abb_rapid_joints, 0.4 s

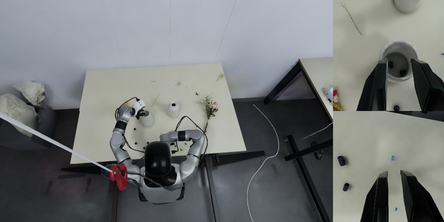R joints -93 -43 90 -16 -14 -15 70, 206 -38 40, 1 0 -100, -16 99 0, 12. L joints -103 48 -76 45 -51 35 -59, 413 90 161, 30 -57 -77, -88 -47 0, 25. Camera -106 -25 1160, 46 -3 -89, -7 -100 0
T_ROB_R: MoveAbsJ [-93.0,-43.2,90.0,-16.5,-14.1,-15.0,69.8], vmax, fine, tool0;
T_ROB_R: g_MoveTo 11.9;
T_ROB_L: MoveAbsJ [-102.9,47.9,-75.8,45.3,-51.4,35.4,-59.3], vmax, fine, tool0;
T_ROB_L: g_MoveTo 25.2;

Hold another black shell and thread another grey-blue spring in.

T_ROB_R: g_MoveTo 11.8;
T_ROB_L: MoveAbsJ [-105.2,52.8,-78.2,39.8,-46.1,24.6,-68.7], vmax, fine, tool0;
T_ROB_L: g_MoveTo 25.7;
